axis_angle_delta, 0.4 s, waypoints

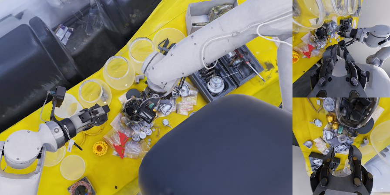R 321 -93 81, -5 5 -100, 93 37 -3, 43. L 345 91 232, 1 -84 -54, 0 -54 84, 17. Camera 198 37 979, 15 -10 -98, -55 -84 0

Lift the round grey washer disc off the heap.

right position: 0.0 0.2 -0.6; rotation: -0.46 -0.49 0.74 0.2; gripper: 4.4
left position: 0.0 0.0 0.0; rotation: 0.35 0.79 0.51 0.1; gripper: 1.6
